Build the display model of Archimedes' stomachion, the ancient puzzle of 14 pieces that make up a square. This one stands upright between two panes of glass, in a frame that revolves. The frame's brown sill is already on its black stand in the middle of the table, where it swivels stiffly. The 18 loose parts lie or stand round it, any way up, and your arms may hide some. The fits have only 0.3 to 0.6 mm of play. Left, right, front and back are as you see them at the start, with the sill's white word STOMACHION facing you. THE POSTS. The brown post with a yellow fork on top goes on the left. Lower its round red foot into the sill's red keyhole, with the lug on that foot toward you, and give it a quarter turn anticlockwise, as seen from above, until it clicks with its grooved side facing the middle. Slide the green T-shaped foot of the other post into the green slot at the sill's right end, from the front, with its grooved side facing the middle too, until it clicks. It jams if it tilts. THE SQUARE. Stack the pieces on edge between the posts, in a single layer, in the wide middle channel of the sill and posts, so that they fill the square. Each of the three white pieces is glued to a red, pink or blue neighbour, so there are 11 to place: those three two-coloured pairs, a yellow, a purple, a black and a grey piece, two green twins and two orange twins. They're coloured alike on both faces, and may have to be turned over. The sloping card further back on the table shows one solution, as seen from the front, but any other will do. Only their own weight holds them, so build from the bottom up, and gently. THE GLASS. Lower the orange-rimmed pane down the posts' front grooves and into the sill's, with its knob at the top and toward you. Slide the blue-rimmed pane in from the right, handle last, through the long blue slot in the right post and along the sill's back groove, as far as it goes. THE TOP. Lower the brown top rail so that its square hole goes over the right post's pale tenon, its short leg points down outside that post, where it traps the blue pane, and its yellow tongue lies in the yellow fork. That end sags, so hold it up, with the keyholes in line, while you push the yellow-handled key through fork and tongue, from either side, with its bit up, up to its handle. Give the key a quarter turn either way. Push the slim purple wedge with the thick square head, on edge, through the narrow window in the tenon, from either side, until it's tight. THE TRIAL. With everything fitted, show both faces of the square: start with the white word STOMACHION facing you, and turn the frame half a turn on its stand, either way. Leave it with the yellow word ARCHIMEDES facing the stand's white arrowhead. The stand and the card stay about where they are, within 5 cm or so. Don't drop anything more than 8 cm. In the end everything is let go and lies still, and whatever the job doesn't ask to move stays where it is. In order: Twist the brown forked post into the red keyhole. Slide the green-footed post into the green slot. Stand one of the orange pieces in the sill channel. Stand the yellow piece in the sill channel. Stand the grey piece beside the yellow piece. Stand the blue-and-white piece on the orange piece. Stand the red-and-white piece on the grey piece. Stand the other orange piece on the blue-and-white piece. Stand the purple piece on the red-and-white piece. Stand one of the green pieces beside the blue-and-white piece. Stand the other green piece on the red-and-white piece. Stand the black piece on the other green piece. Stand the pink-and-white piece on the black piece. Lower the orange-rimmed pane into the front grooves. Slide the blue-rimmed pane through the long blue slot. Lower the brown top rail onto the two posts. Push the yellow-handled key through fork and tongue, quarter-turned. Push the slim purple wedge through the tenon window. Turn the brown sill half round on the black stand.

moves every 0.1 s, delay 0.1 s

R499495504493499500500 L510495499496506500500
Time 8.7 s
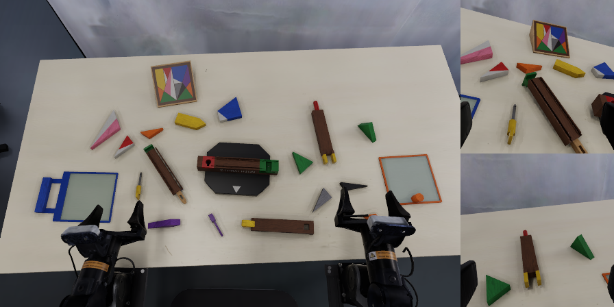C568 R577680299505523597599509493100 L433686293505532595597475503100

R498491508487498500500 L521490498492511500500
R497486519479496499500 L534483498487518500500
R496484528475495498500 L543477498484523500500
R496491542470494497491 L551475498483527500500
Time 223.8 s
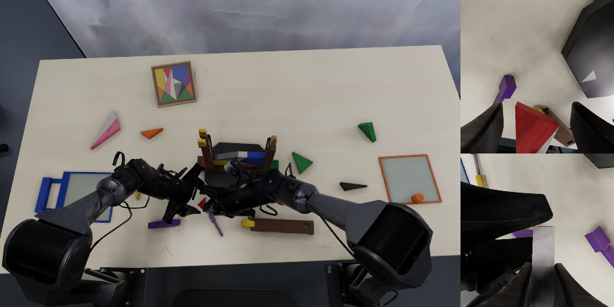C568 R484705294432573494572566476015 L480710301555583493552472580052

hold
hold
hold
L496493501
L491487502501500500500
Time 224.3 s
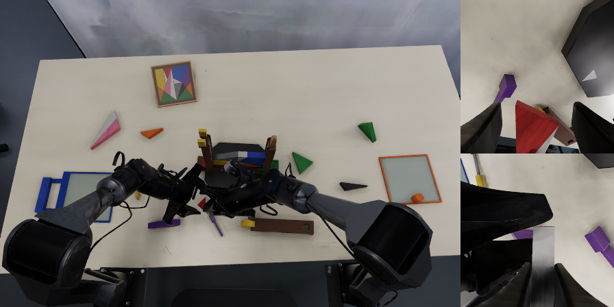C568 R484705294432573494572566476015 L480710301556583493552472581053

L485482499504501500500
L482480495506503501500
L477480484511508502500
L472482473514511503500
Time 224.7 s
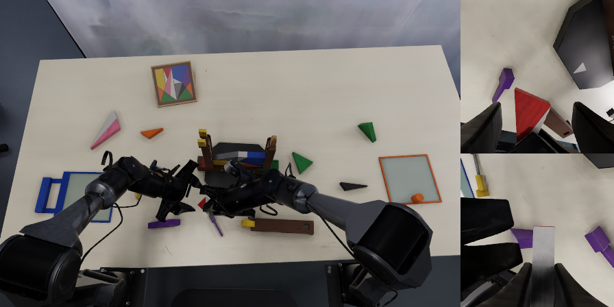C568 R484705294432573494572566476015 L477704301556583497553467578053

L473485471520516504500
L476486474526520505500
L482486483530522506500
L487485490532523507500
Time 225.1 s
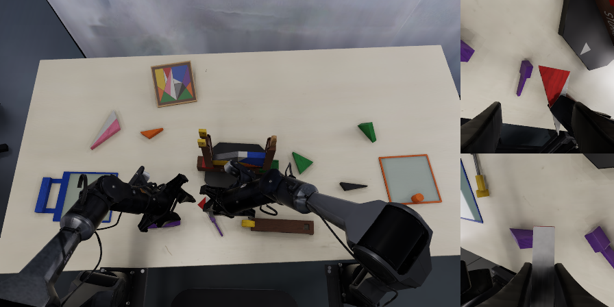C568 R484705294432573494572566476015 L470697293554584507566453559053

L491483497534523507500
L494482501535523507500
R501496501505494500490 L496479505536522508500
R501493501511487500490 L497477506536521508500
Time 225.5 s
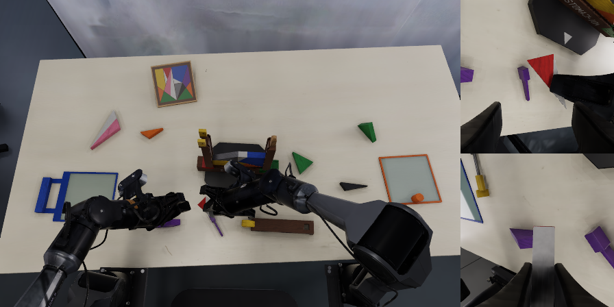C568 R484705294432573494572566476015 L468690291552582523579443522053

R501488503518479500490 L497475506536520509500
R501485504522473500490 L498473506536519509500
R503483506525469500490 L498474505533517508500
R505483507527467499490 L498475505531515508500
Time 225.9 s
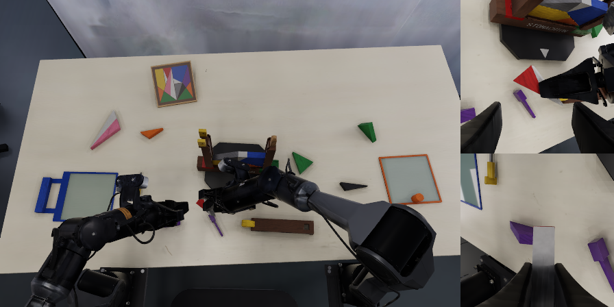C568 R484702295433574493574567504015 L468681291553574541585450482053

R507484508528466498490 L498479504526512506500
R509485509528466497490 L498482503522509505500
R511485511528467496490 L498489503515505504500
R513486512528467495490 L498495503509502503500
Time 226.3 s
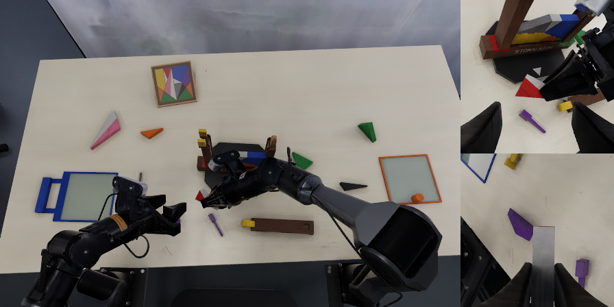C568 R485697298436577492565558549015 L468674291555566551583462459053

R515486515528467494490 L498499504505500502500
R517487516528467493490 L498501504
R519487520528467492490 L498500504
R521488522528467491490 L498500504
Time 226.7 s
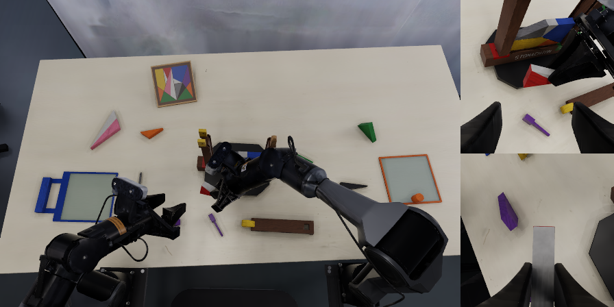C568 R489693303443582495543535583015 L468673291555564553583466456053

R523490530527468489490 L499500503
R525492537526469488490
R520501545517479492490
R515513549508489494490
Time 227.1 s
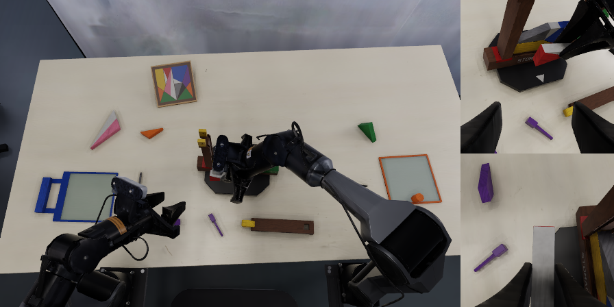C568 R495689313451587502513505599015 L467673292554564555583467456053

R510518545502496497490
R508516537
R502511522
R496509511
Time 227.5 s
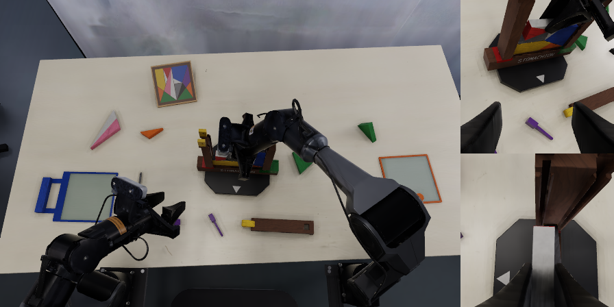C568 R498692327453588505507498600015 L467673292554563555583467456053

R495507502
R497506500
R499504499
R499504499
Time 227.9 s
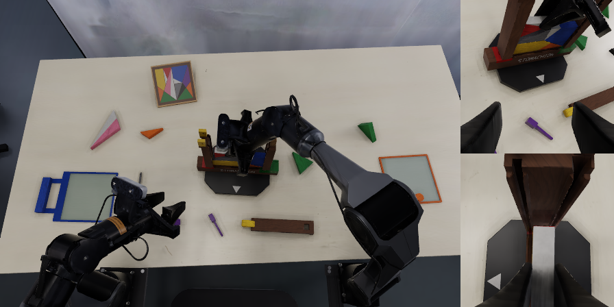C568 R497694329454588505507498600015 L467673292554563555583467456053

R499504498
R499504498
R500503499
hold
hold
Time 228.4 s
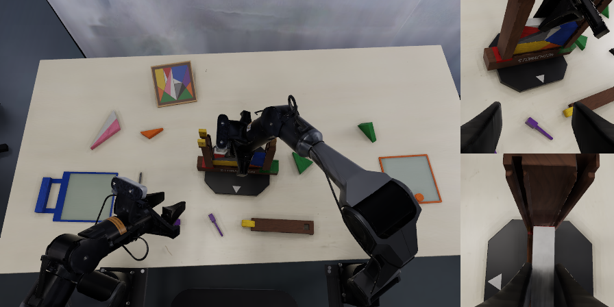C568 R497695329454589504507499600015 L467673292554563555583467456053

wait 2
R499500500500500499490
R498501499499500497490
R496502499499500497490
R497503500
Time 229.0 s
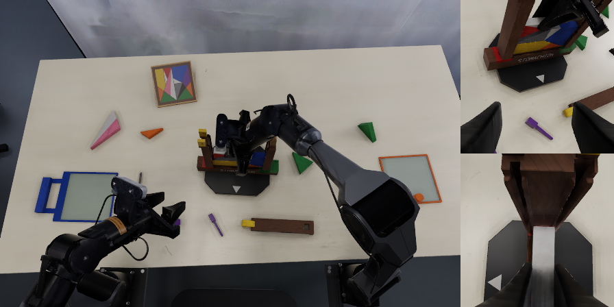C568 R496694329454589503506500600015 L467673292554563555583467456053

R497504500
R497503500
R498502501
hold
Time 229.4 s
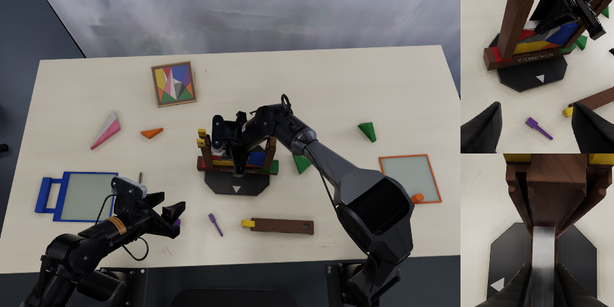C568 R495695328456590502505501600015 L467673292554563555583467456053

hold
hold
hold
R501500500
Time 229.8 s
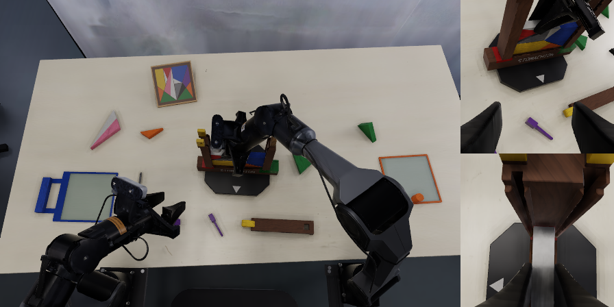C568 R495695329456590502506501600015 L467673292554563555583467456053

R502499500
R503499500
R503499500
R503499500
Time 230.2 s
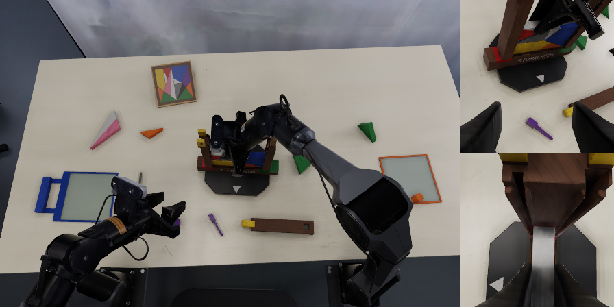C568 R495696329457590502506500600015 L467673292554563555583467456053

R504498501501501499490
R504498501
R503498501
R502498500
R501497500
R501498500
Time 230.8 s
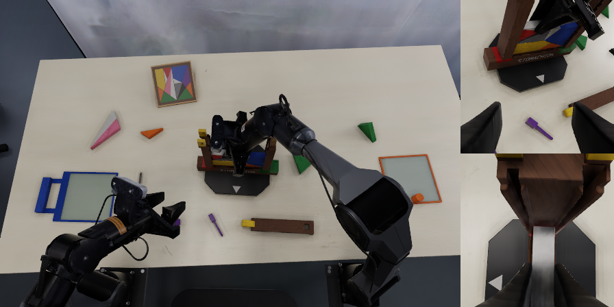C568 R495696329458591502506500600016 L467673292554563555583467456053

R501498500
R501498500
hold
hold
hold
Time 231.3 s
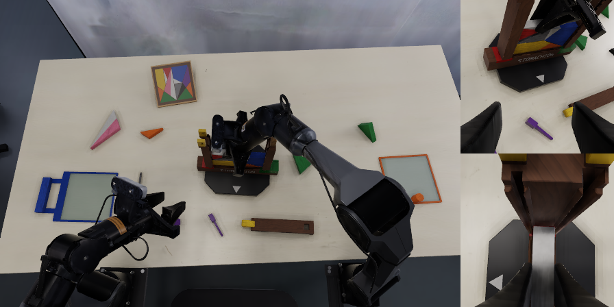C568 R496695329457590503506500600016 L467673292554563555583467456053

hold
R500500500500500501490
R499500500500500502490
R498500501
R496500501
R495500501
R495500500
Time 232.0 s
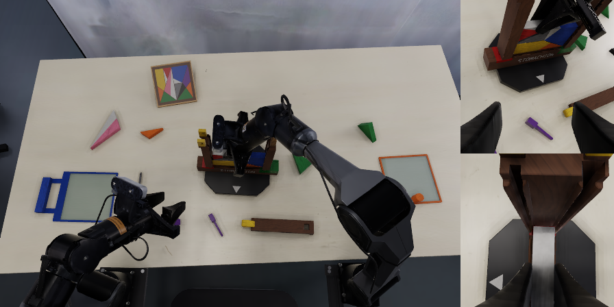C568 R496695329457590503507500600016 L467673292554563555583467456053

R495501500
R496501500
R496501500
R496501499
R496501499
R496501499
R497501499
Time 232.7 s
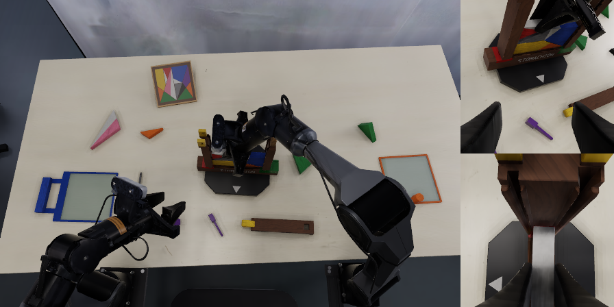C568 R495695329456590503507500600016 L467673292554563555583467456053

R498501500
hold
hold
hold
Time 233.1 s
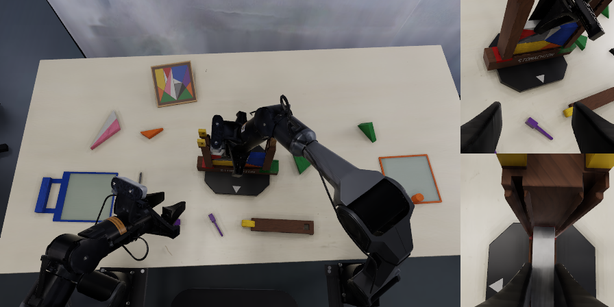C568 R495695329456590503507500600016 L467673292554563555583467456053

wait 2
R500501499
R501503499
R500505499
R500507499
R501508499
R501509499
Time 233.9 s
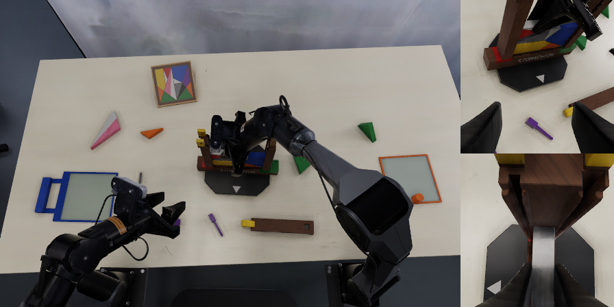C568 R494696329456590503506499600016 L467673292554563555583467456053

R501507499
R501506499
R501504499
R501504499
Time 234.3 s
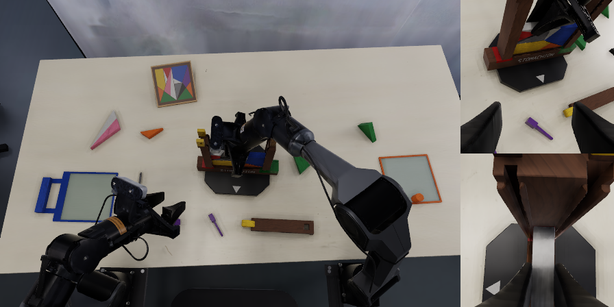C568 R494697329456590503506499600016 L467673292554563555583467456053

R501504499
R501504499
R501503499
R501502499
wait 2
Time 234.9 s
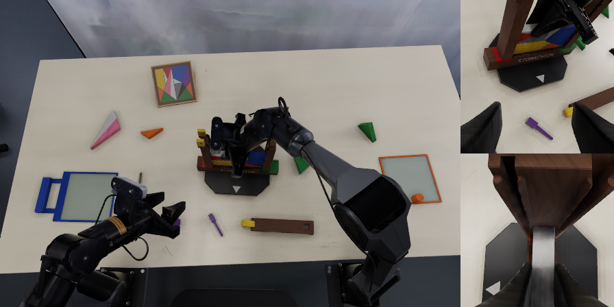C568 R494698329456590503507500600016 L467673292554563555583467456053

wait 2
R500500499500500500520
R501500500500500500520
R500499500500500500515
R500499500
hold
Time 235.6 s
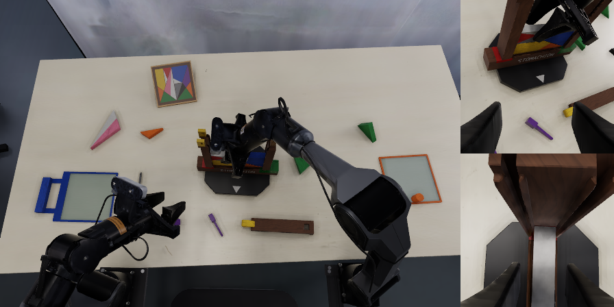C568 R494698329456590503507500600033 L467673292554563555583467456053

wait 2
R500491500 L499498513501504506500
R501484500 L499495526502508513500
R503476499500502501500 L497495544503514521500
R505470498500504502500 L495497554503517524500
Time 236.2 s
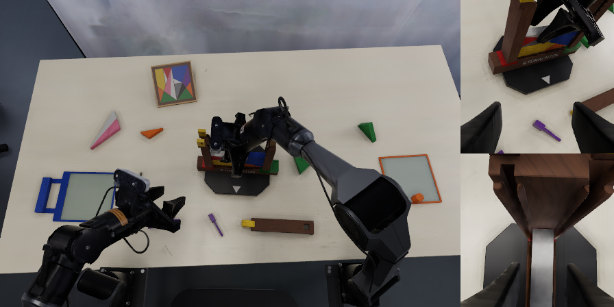C568 R494697329455589503507500600033 L467672297552567553584474452053

R510463498501506502500 L488506562501520526500
R514457498501507502500 L484512565499522526500
R519449495502510504500 L478520564498523524500
R523443493502512505500 L474525562497523522500
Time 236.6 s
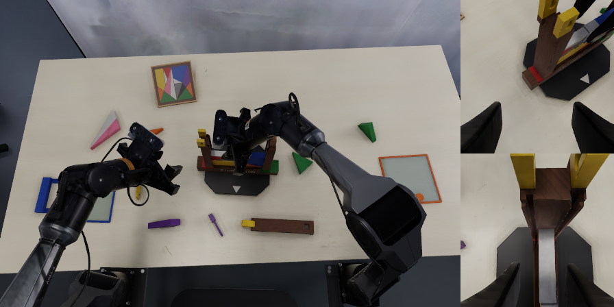C568 R496686327453588505512501599033 L463674318541580544576496435053

R531442485501518507500 L470531557496523519500
R538446478499522508500 L468535554494523517500
R546459469497527510500 L464540549493523514494
R550469464496530512500 L462543545493522513494
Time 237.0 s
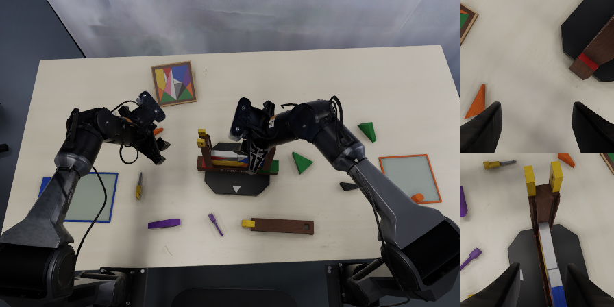C568 R505667323447583516531501595033 L454684337533589531557507418052

R550485462495533515500 L460546538492522511500
R548495462496535517500 L459547534492521509500
R544507464496535519500 L462545526492519507500
R541515466496535519500 L465542520492517505500
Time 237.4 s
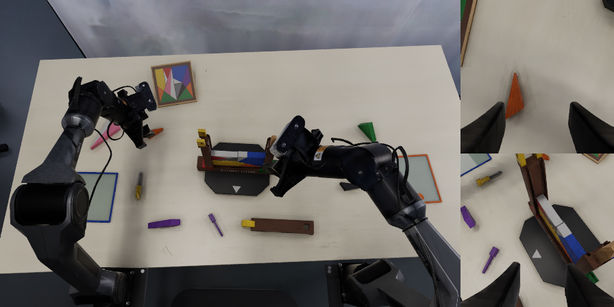C568 R522663309444577531561513578033 L441699351528594517536506407048

R535520471497531518500 L471535513493514503500
R531521476497528516500 L475529508494512502500
R524519483499523513500 L484517503496508501500
R520517487499519511500 L491508499497505500500
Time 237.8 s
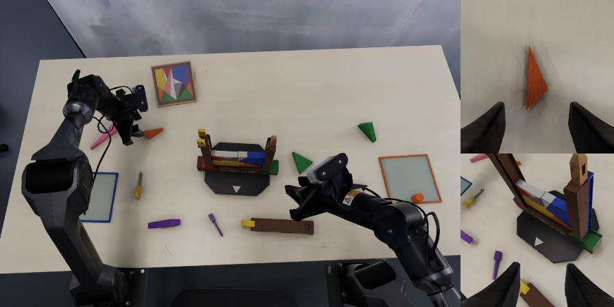C568 R534670299444568547579529553033 L432711356526596508522502403048

R512509494500513508500 L496502498498502500500
R507503499501507504500 L498501498
R503497502501503502500 L498501497
R502497503 L498501497
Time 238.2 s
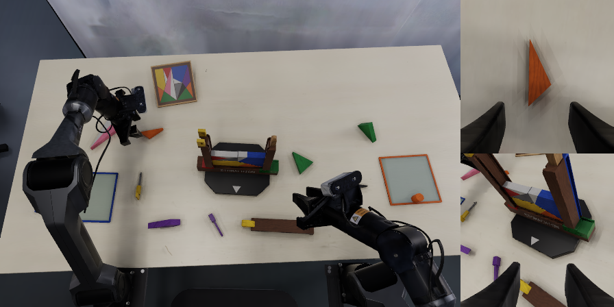C568 R538673296445564553583535543033 L431712356526596507520502402048

R501497502 L498501498
R501498501 L498501498
R501498501 L499501499
hold
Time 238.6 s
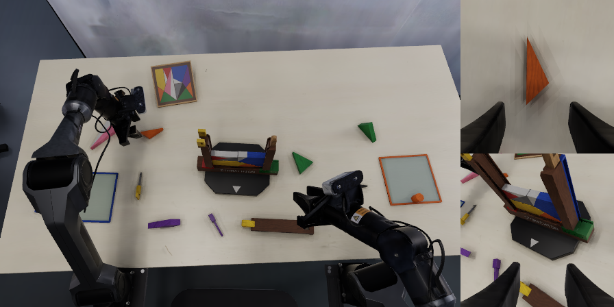C568 R538673296445564554583536542033 L431712356526596506520500402048

hold
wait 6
L503508501
L506517502
L507523503
